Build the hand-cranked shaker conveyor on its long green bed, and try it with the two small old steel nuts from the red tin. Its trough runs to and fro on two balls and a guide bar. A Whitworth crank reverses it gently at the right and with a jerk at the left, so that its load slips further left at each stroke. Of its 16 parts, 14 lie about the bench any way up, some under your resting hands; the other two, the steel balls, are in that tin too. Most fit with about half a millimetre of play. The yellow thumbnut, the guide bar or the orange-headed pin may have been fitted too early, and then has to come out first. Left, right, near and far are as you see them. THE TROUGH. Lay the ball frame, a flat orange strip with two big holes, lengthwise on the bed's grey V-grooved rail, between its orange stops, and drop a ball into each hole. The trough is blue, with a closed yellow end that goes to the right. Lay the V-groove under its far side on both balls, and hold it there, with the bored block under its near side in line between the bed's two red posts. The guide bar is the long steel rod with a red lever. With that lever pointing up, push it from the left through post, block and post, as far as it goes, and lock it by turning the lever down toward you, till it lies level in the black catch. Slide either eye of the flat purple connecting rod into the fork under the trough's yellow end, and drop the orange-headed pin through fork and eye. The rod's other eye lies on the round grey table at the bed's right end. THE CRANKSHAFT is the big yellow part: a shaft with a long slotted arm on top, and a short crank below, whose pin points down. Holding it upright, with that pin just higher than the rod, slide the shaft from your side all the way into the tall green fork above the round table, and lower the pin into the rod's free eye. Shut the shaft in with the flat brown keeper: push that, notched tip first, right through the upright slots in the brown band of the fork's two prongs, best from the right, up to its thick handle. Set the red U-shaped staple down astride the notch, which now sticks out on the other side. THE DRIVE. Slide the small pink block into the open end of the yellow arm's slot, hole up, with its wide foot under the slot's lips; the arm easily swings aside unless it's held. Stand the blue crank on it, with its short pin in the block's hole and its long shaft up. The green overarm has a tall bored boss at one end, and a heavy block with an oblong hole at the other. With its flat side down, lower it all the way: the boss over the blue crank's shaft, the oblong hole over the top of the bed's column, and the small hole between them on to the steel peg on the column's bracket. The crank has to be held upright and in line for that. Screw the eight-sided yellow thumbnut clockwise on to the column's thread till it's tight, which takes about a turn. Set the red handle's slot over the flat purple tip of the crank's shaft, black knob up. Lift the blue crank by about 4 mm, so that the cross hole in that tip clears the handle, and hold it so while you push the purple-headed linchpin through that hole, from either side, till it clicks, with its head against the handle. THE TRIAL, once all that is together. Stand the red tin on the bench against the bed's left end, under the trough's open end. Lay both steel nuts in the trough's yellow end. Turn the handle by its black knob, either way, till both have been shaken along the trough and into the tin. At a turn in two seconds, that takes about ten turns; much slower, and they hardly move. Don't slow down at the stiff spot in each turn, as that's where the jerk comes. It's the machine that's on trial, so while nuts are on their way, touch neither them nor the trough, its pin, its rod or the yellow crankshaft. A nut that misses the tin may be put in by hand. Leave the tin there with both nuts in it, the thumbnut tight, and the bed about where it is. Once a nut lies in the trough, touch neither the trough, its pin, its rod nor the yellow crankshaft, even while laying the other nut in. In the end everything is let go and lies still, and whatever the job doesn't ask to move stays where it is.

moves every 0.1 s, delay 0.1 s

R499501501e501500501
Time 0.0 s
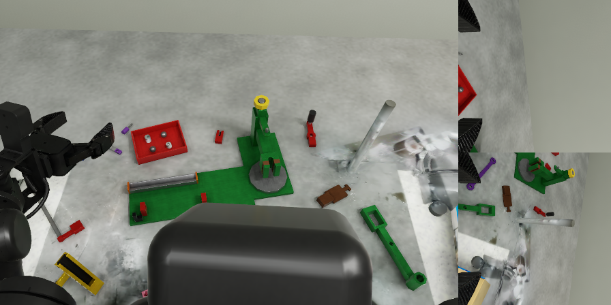C555 R620648320471559576594502535106e606657221 L430651379528529591596497471105e425672255

R495503504499498499500e502500502
R488507509498494498500e505499505
R481510513497491496500e507499508
R476513515497489495500e508499511
R469516516496487494500e510498512
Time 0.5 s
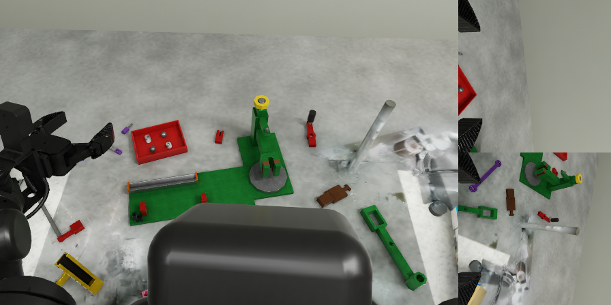C555 R615652325466563570590499544106e609656224 L430651379528529591596497471105e425672255

R464519516495485493500e512497514
R459522515495483492500e512497516
R456524512494482492500e512497517
R453527508494480491500e513496518
R451529504494479490500e512495517
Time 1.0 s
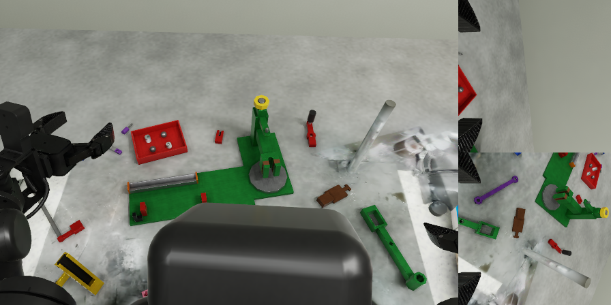C555 R598662331460573555576493565106e614655230 L430651379528529591596497471105e425672255

R451531498494479490500e512494516
R452531491494478490500e512493516
R455532485494478489500e511493515
R458533480493478490500e510493515
R461532475493478490500e510493514
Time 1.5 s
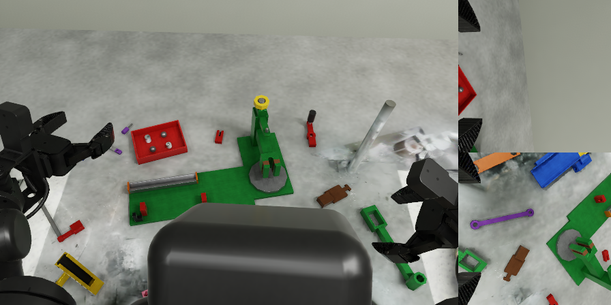C555 R577678329459586531546490588106e620651237 L430651379528529591596497471105e425672255

R466531472494480490500e509492512
R470528469495481492500e508492509
R476526468495482493500e507492507
R482524468495483493500e507493507
R485520469495485493500e506494507
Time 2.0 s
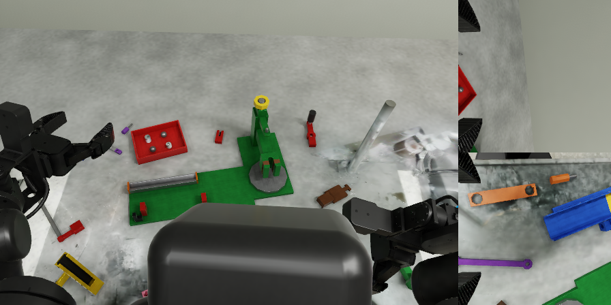C555 R562693315467594510514494599106e624648242 L430651379528529591596497471105e425672255

R489516473496488494500e505495507
R491512477497490496500e504495504
R494509483497492498500e503496502
R496505490498495499500e502497502
R499502497e501499501
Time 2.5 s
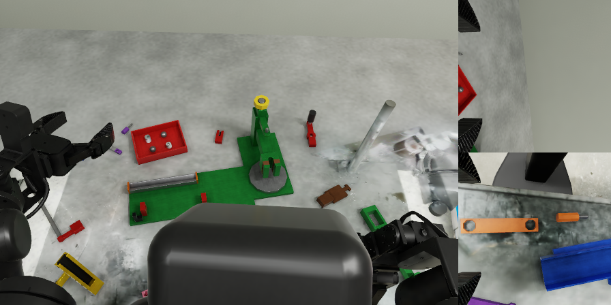C555 R558699304473596499495500600106e626645244 L430651379528529591596497471105e425672255

hold
hold
hold
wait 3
R497505499500500500460
R493510499500500500460
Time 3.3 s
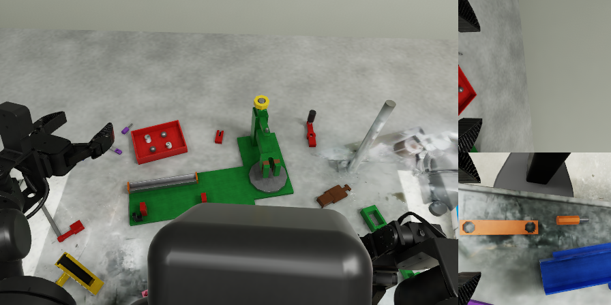C555 R557700304474597498494500600103e626645245 L430651379528529591596497471105e425672255

R491512498500500500460
R492510499500500500460e500501508
R493511499500500500472e501499508
R495513499500500500482
R495514498500500500492
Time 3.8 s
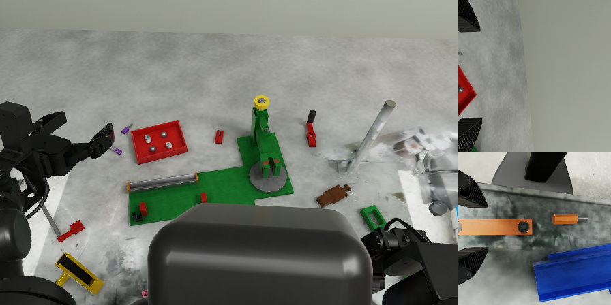C555 R554706304474597499494500600048e625647246 L430651379528529591596497471105e425672255

R495511498
R495511498
R496512500
R498508500
R499503499499500500469
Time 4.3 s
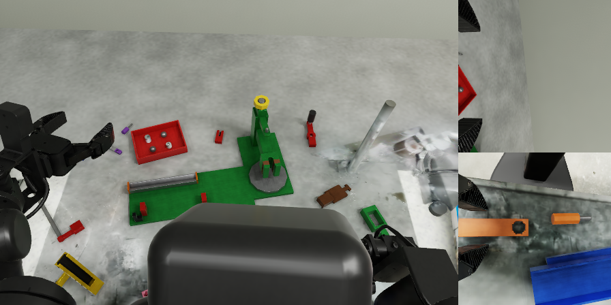C555 R552712303474597499494500600044e624649246 L430651379528529591596497471105e425672255

R499501500500500500469
R500500501500500500476
R500500500500500500489e502497503
R500500500500501500489
R500500500500500500489
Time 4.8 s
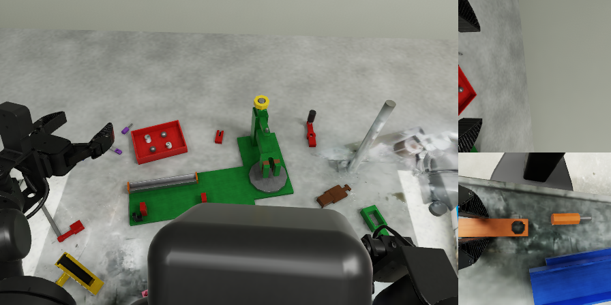C555 R552712303474597498495500600025e624649246 L430651379528529591596497471105e425672255

R500492500
R500483500
R500472502
R499466502
R498478502
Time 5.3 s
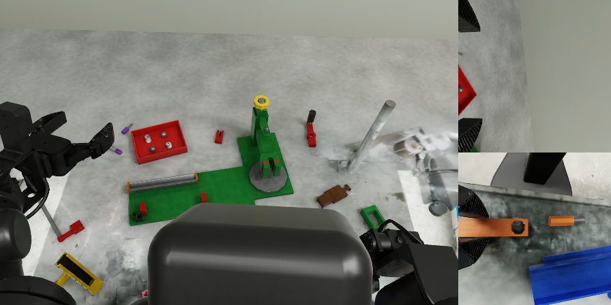C555 R552703303474597497495502600025e625648249 L430651379528529591596497471105e425672255

R498492502e505494509
Re504494505
hold
hold
hold
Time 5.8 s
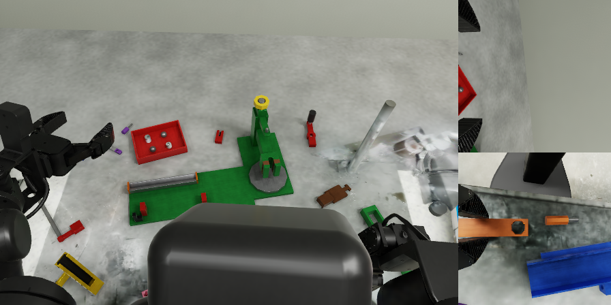C555 R552701303474597498494501600025e626647252 L430651379528529591596497471105e425672255

hold
hold
hold
R500499504e500500503
R500498514e499501513
R500495529499501501490e497501525
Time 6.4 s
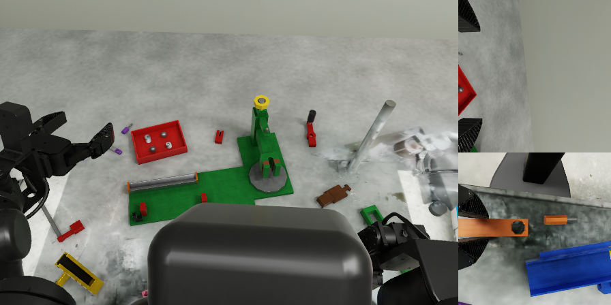C555 R552700304474596498494501600025e626646255 L430651379528529591596497471105e425672255

R500488543498502502490e496499536
R500479553499502502490e495496543
R499471555500502503490e495491545
R497467550501501504490e496488540
R497468541501501504490e496488532
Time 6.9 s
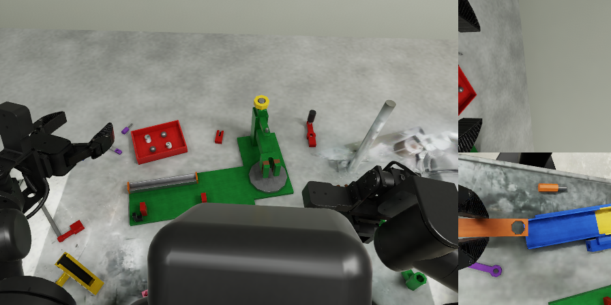C555 R551692324469595494496505600025e625645271 L430651379528529591596497471105e425672255

R498478526e497491521
R500490512e499496509
R500498502
hold
hold
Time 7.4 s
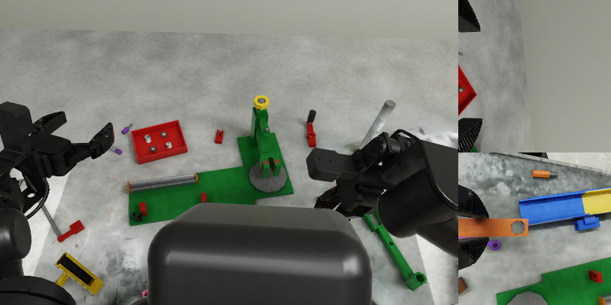C555 R550684332466594495496504600025e623642280 L430651379528529591596497471105e425672255

hold
R495503502e496503503
R483512507499501502490e488509510
R466522511498501503490e476516520
R452531513498499501490e465520529
R441535513499497499490e455519536
R437536510500495497490e450514538
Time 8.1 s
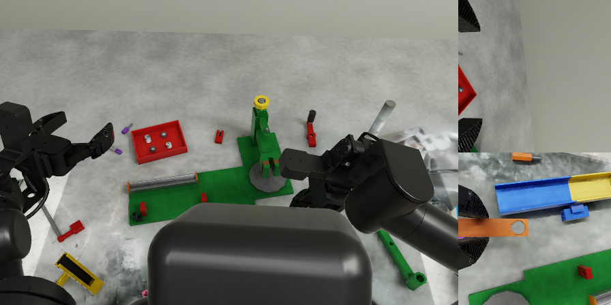C555 R535694338464593494496505600025e613648288 L430651379528529591596497471105e425672255

R440534507502494494490e449508536
R449529506504493492490e453503531
R461521505505494493490e462499524
R478512504504496495490e477498514
R492505502502498498490e491498506
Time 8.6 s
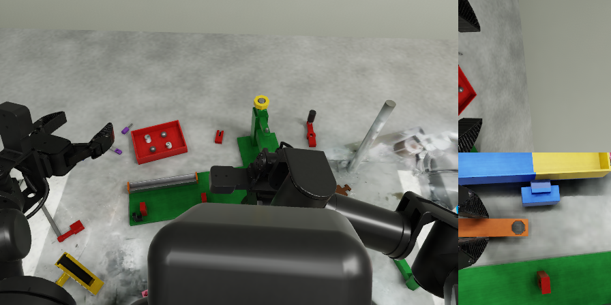C555 R510708342475597496487501599025e592651303 L430651379528529591596497471105e425672255

R499502501
hold
hold
hold
R500506500
R500511500
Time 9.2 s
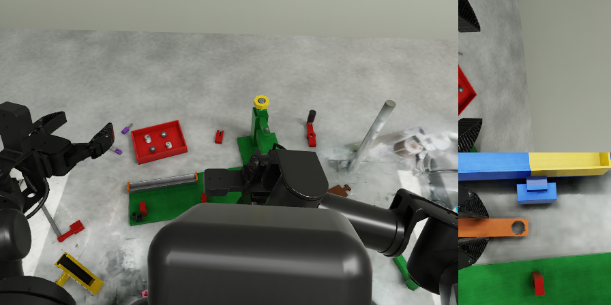C555 R509709342475597496486500599025e591651304 L430651379528529591596497471105e425672255

R500509498499500500521
R499504498499500500521
R499501499500500500518
R499501499500500500507
hold
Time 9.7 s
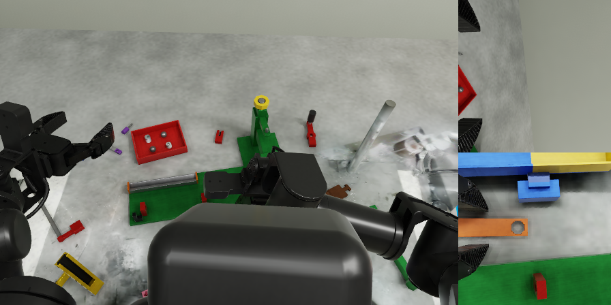C555 R509712342475597496486501599043e590652303 L430651379528529591596497471105e425672255

hold
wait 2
R503489500
R505478501
R505464504
R504456504
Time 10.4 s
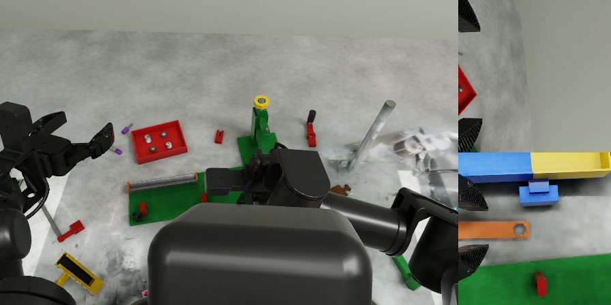C555 R510706341475597495487502599044e591649305 L430651379528529591596497471105e425672255

R502453504
R501454503
R500472503
R500490503e503488507
Re503493503
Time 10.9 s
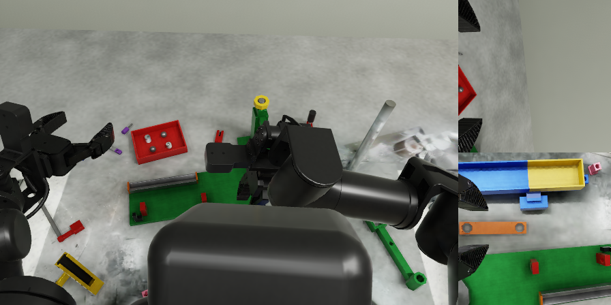C555 R511689342475597496486501599044e592640312 L430651379528529591596497471105e425672255

R502498501
hold
hold
hold
hold
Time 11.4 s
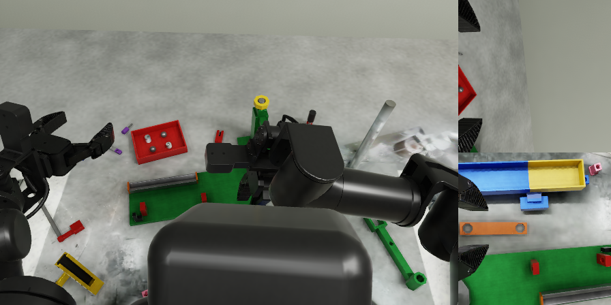C555 R511689342475597496486501599044e593638313 L430651379528529591596497471105e425672255

hold
hold
R504500502e503498500
R517502509500499497500e510492500
R535502519500498493500e520484500
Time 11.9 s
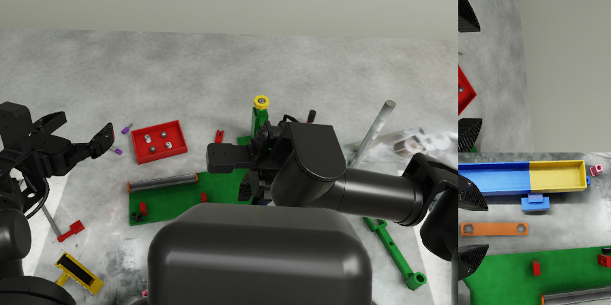C555 R514689343476597496485501599044e597636312 L430651379528529591596497471105e425672255

R553501528500498491500e529475498
R566497532500498491500e537468494
R576491534499499491500e542464489
R581484532498501493500e543461483
R583476528498502497500e543460477
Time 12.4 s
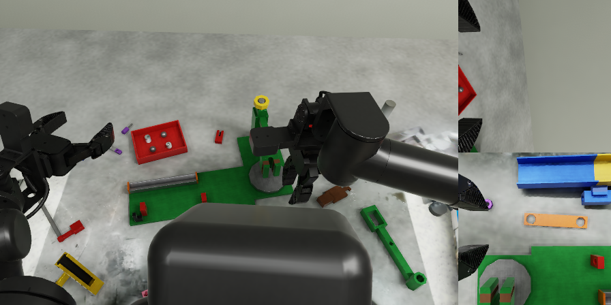C555 R547687355491599491481507598044e613622307 L430651379528529591596497471105e425672255

R580469524500503501500e542462470
R573465519501504504500e538465466
R564463513502504506500e532470465
R555463509503504508500e526476466
R543467505504504508500e520483469
